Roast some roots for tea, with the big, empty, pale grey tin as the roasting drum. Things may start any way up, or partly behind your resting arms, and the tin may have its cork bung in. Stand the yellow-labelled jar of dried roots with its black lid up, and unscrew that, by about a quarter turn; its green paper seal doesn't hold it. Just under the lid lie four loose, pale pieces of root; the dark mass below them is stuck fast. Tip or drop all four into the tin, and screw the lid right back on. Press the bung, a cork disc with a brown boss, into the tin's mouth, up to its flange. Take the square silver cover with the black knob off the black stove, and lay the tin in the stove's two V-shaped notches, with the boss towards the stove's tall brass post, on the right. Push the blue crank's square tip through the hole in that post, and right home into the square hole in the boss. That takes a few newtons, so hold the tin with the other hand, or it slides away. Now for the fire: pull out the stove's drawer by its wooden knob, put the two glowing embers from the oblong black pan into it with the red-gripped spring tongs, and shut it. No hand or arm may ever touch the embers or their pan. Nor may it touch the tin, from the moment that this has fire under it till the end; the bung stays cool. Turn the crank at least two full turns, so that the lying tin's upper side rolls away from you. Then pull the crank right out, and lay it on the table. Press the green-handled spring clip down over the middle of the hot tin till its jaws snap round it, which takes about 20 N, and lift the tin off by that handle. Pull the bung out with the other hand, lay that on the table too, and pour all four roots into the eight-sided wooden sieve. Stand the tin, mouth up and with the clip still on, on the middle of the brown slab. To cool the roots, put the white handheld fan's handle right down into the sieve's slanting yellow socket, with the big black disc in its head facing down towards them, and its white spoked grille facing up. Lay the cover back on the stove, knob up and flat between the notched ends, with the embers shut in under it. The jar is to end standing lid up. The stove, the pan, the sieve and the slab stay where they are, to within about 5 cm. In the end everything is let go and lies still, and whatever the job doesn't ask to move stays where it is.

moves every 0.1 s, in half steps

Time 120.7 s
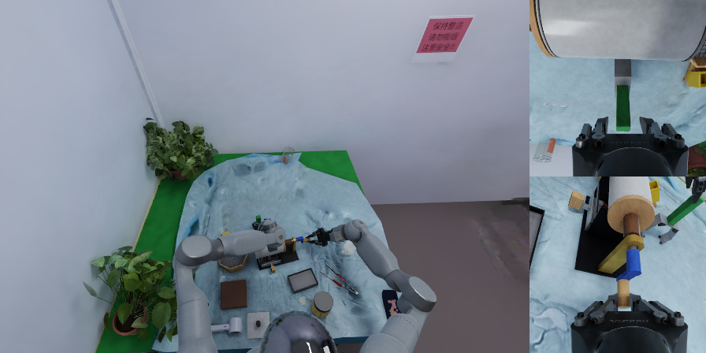C548 R547820425434571525478450584018e624744324 L487797441479571567404500471049e432704350

R509486460
R506478464
R504468472
R501462480
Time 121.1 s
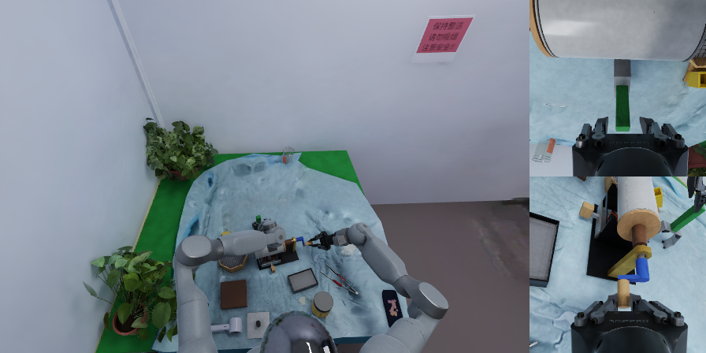C548 R549816417434571525478450584018e630742318 L486797441479571567404500471049e432704350

R499458492 Le494512498
R498454500 Le494514498
R495456514
R492458524
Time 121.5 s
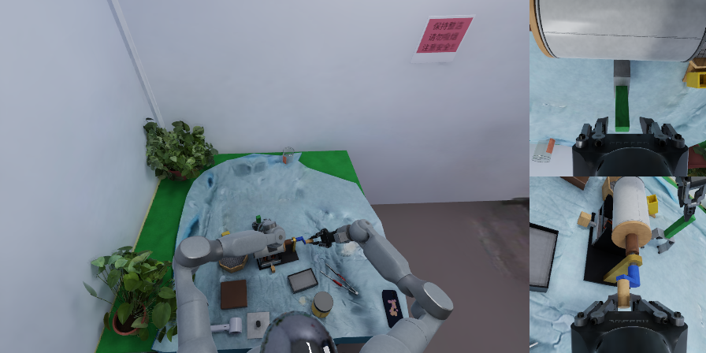C548 R549809417434571524477451584018e632740317 L486797441479571567404500471049e431706349

R490466533e483506521
R489472541e476510525
R489486545
R491500544
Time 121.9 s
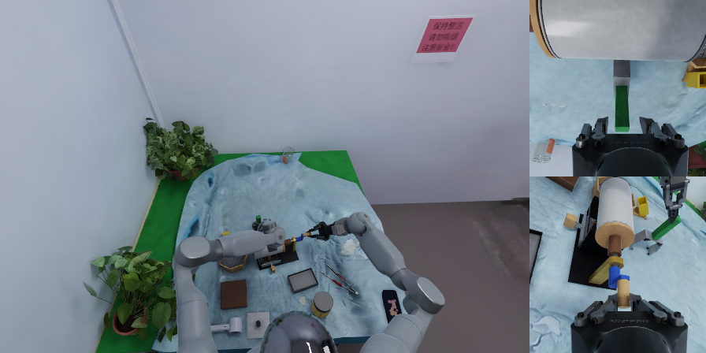C548 R546805425434571524477450584018e627741323 L486797441479571567404500471049e431706349

R491512540
R494522536
R496528526
R499528518
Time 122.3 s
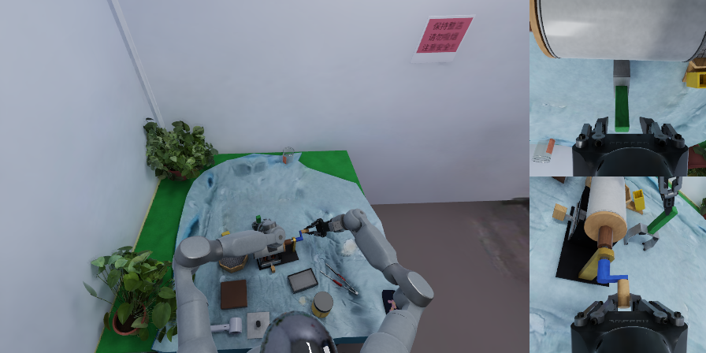C548 R544809431434571525477450584018e621742328 L486797441479571567404500471049e431706349

R499524512
R500514506
R500512502
R500514500
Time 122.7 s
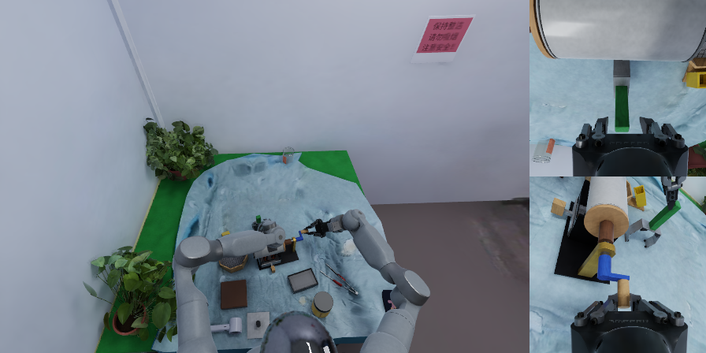C548 R544812432434571525477450584018e619743329 L486797441479571567404500471049e431706349

R502516498
R502516498
R500516498
R500516498 Le496510498
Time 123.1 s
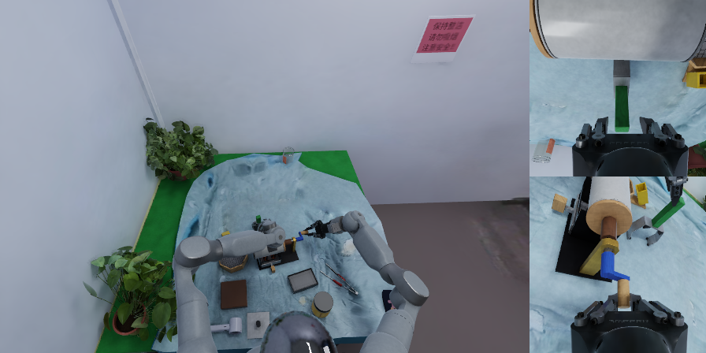C548 R545814432434571525477450584018e619744329 L486797441479571567404500471049e431706349

R500510498 Le496510498
R500506500
hold
hold
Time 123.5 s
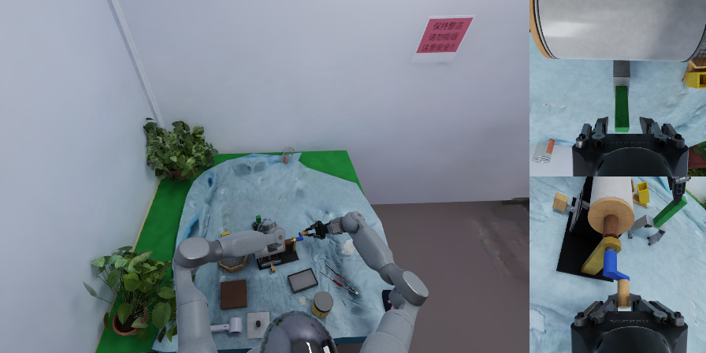C548 R545815432434571524477450584018e619744329 L486797441479571567404500471049e431707349

hold
hold
R503514490
R505528480
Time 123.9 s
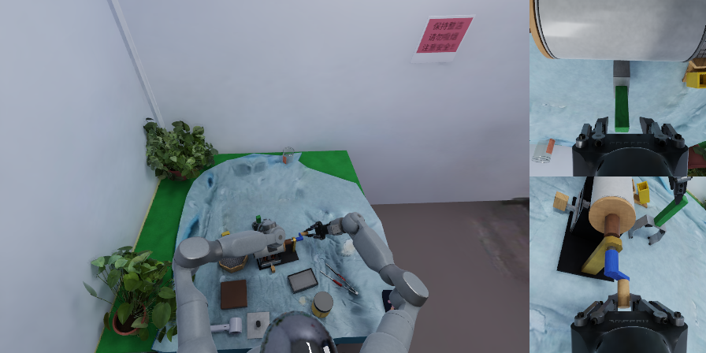C548 R545817431434571525478450583018e619745328 L486797441479571567404500471049e431707349

R508530468
R511524461
R511510457
R511500457
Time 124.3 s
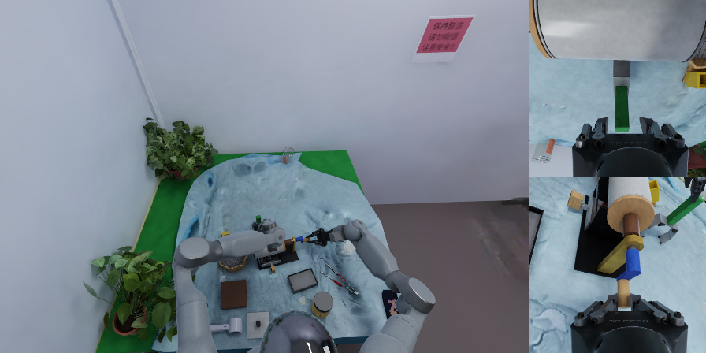C548 R547820424434571525478450584018e624746323 L486797441479571567404500471049e431707349

R509486460
R508478462
R504468470
R503460478
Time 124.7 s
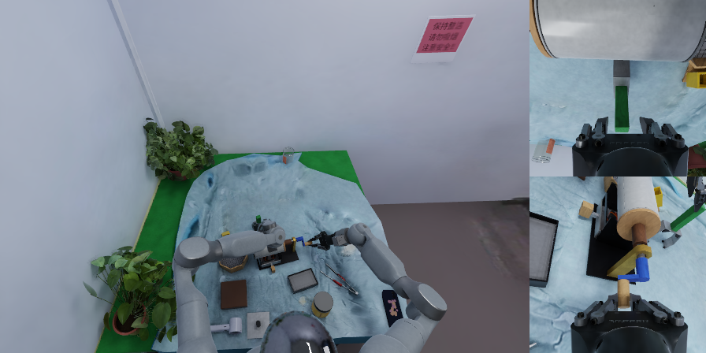C548 R548816417434571525478450584018e629744317 L486797441479571567404500471049e431707349

R499456490
R498454500e506496492
R495454512e498500504
R493456522
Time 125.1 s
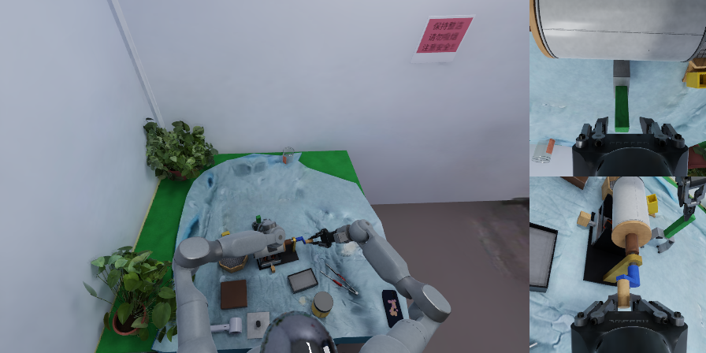C548 R549810417434571524477451584018e631743317 L486797441479571567404500471049e431707349

R488466531
R489470539
R489484543
R489498541
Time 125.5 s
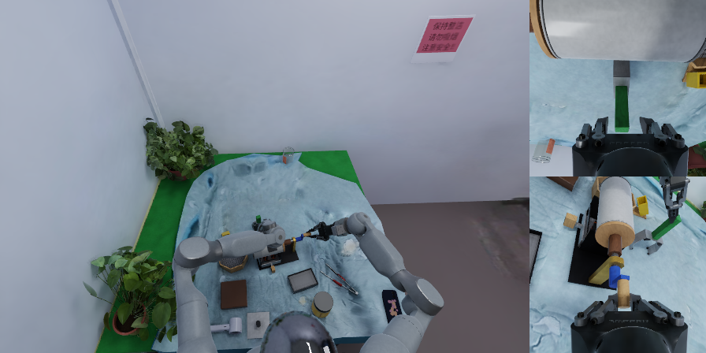C548 R546805425434571525478450584018e626743323 L486797441479571567404500471049e431707349

R491510540
R492520536
R496528526
R497534520
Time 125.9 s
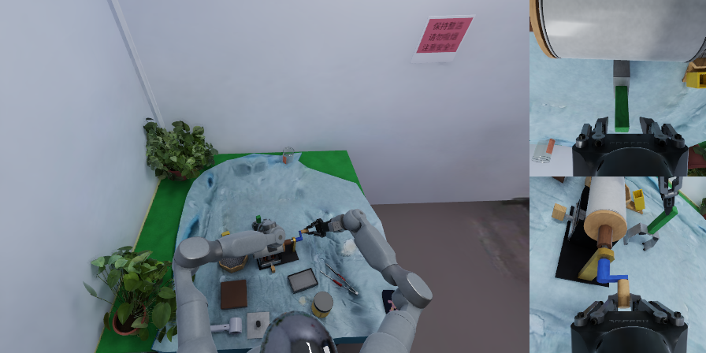C548 R544809431434571525478450583018e620744328 L486797441479571567404500471049e431707349

R501538508
R502540500
R505540486
R505538478
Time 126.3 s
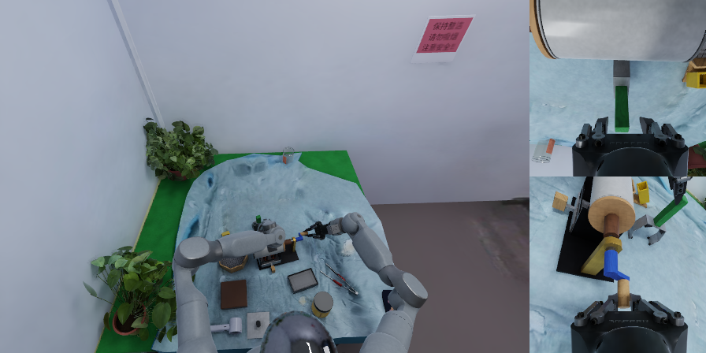C548 R544817431434571525478450584018e619746327 L486797441479571567404500471049e431707349

R510530469e514520471
R511522461e520518465
R511508459
R511498459
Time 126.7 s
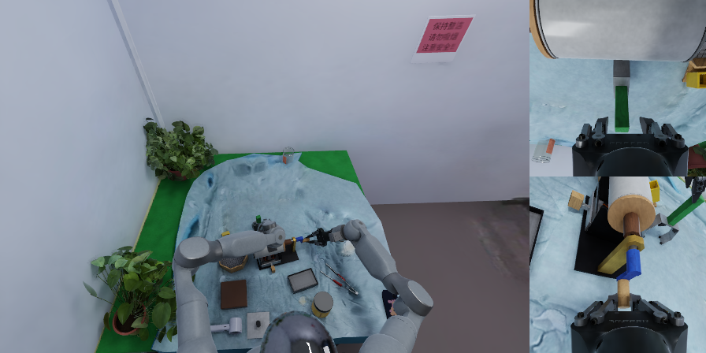C548 R546821425434571525478450584018e622749322 L486797441479571567404500471049e431707349

R509486460
R506478462
R504468470
R503460478
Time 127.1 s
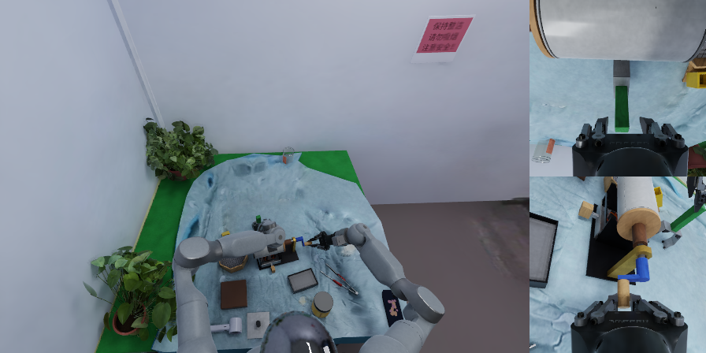C548 R548816417434571525478450584018e628747317 L486797441479571567404500471049e431707349

R501456490
R498454498
R495458510
R495464516
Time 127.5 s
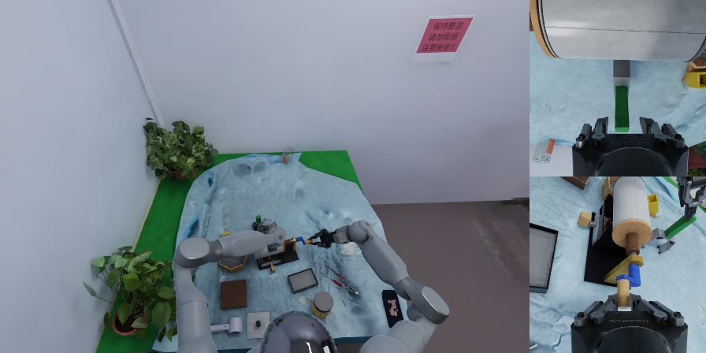C548 R548809417434571524477450584018e630745316 L486797441479571567404500471049e431707349

R495470518
R497480512
R497486512e492506503
R495488512e490508505
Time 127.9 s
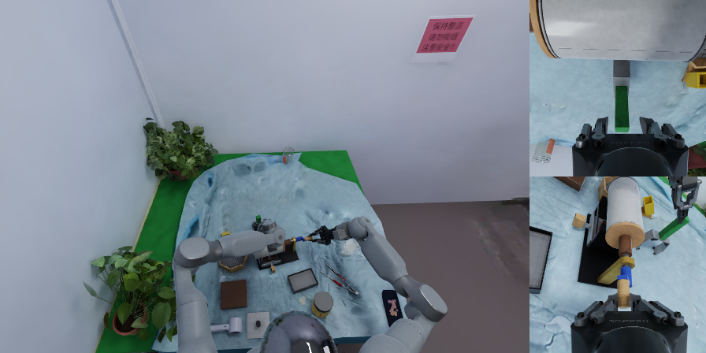C548 R548807419434571524477450584018e629745318 L486797441479571567404500471049e431707349

R493488514
R497492512
R497492514
R497492512
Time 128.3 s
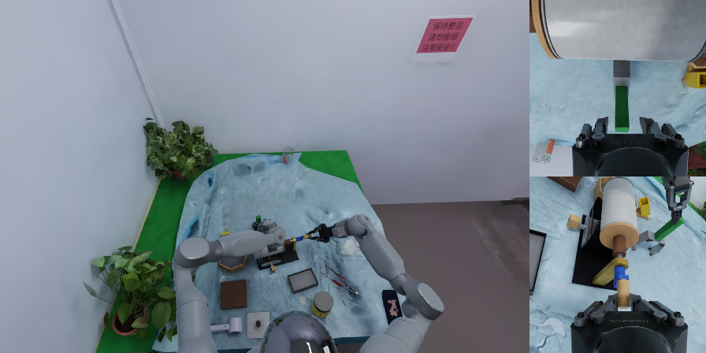C548 R546805422434571525478450584018e627745319 L486797441479571567404500471049e431707349

R499494510
R500496504
R500496502
R500496500
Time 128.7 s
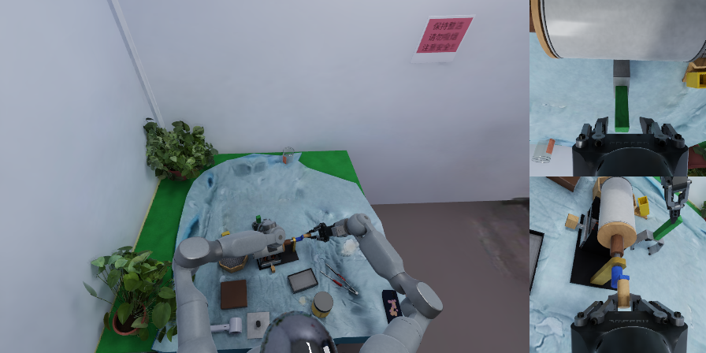C548 R546805423434571525478450584018e626745320 L486797441479571567404500471049e431708349

R500496500
R500496500
R500496500
R500496500
R500496500
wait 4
R514500505 L497514516
R526500508 L496528530502502500500
R535500510 L492536536
R535498512 L488538531
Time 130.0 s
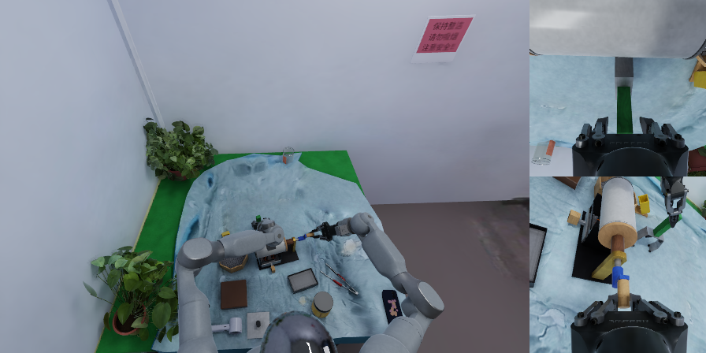C548 R551805423434571524477450584018e627744320 L485803446480571568404500472049e433710349

R539498513 L490524523
R547498515 L493514514
R553500517 L499506508500500500460
R555498518 L500504502500500500460e498516498
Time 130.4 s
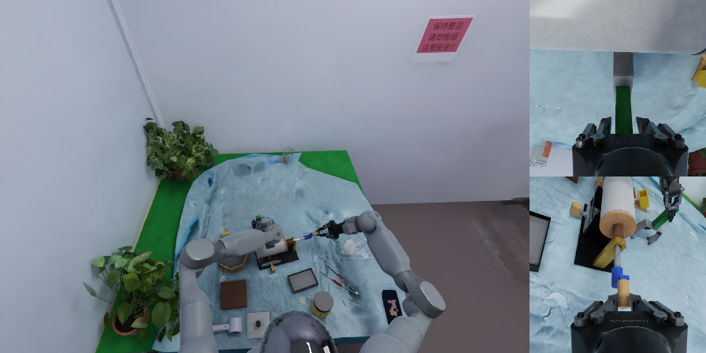C548 R558805425434571524477450583018e627743321 L484805449479570568404500471039e434712350

R549510513492518499490 L502504500500500500462e496516498
R540522507484532501490 L498504498498500500477
R521538491476542502490 L498504498498500500477
R513548485470552504490 L498504498498500500477
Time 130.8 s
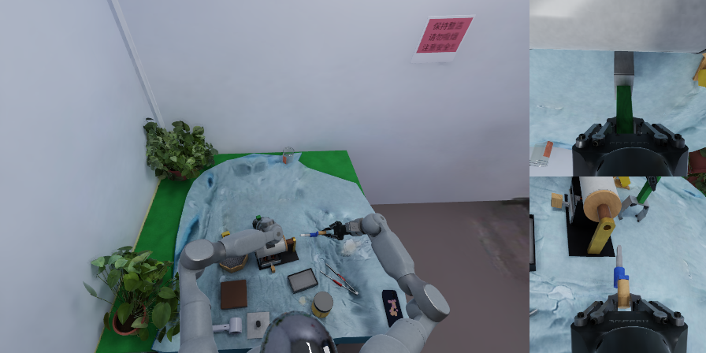C548 R567809427441574531502462593018e629744317 L484805449480570568404500471024e433713349

R501550478468556504490e502534464 L500478496
R495550478468558504490e496540470 L500450496
R481550477472550504490 L509422489504500500490
R475554476474542504490 L515416477e474470494
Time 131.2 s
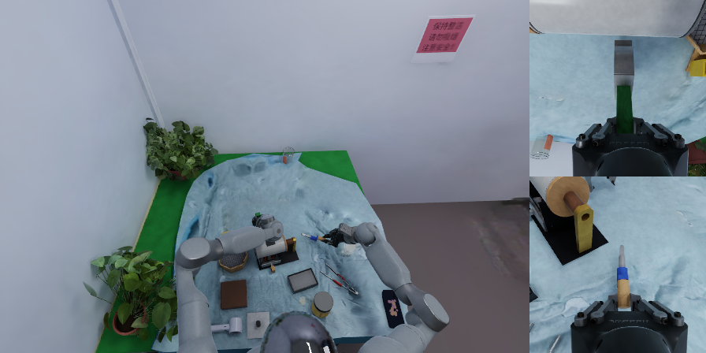C548 R567818424452580536537482591018e629750312 L484796448479570568404499471024e432709349

R481554485486522503490 L527410460504504500490e472466492
R488552493 L529398454506506500490
R495544486 L533392446506504498490
R490536473 L534396440504504498490
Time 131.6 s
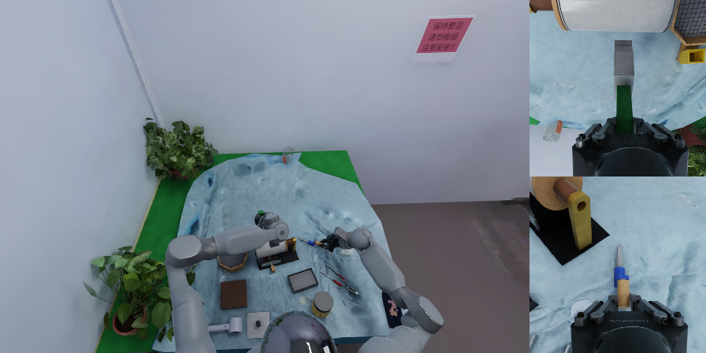C548 R564828421454581536546487588018e627754310 L489774437479568570404500472024e427699347

R484532467 L537412426
R486534467 L538426414498504498490e501426490
R488542467 L538462406494504498490e510428493
R486552465 L534480412496504502490
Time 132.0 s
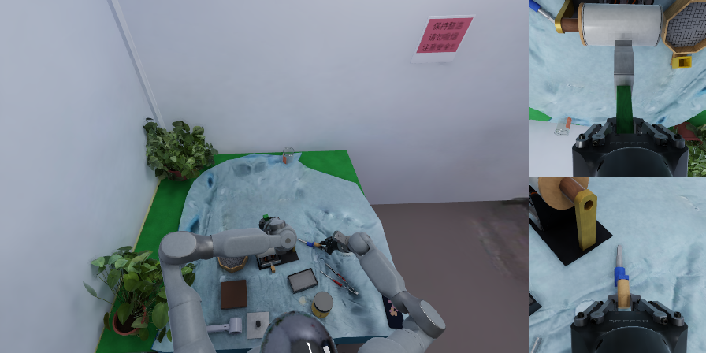C548 R563829420454580539547484587018e628756308 L496762420481570569404500473024e426688346

R488550465492498499524 L524526437
R490548465490498499523 L514548469
R494534474494498500519 L503540488e514486501
R504502500500500500505 L502516494e512476499
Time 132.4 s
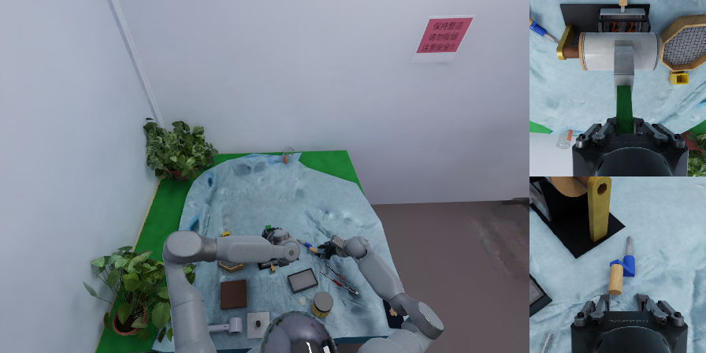C548 R561835416454581535545488588039e627757307 L498770413481571568403499474024e429687347

R510486493 L502490504
R519470485
R525462484 Le512462495
R523464479 Le518452493
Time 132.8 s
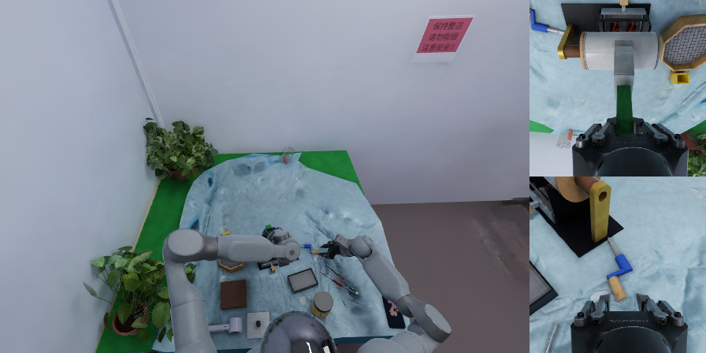C548 R565829413453581535545488588040e631754304 L498769413482571568403500474024e431682346

R513480487 L500494506
R504496494
R498504496
R500504496
R500504496
R500504496
R500504498
R500504498
R500504498
R500504498
R500504498
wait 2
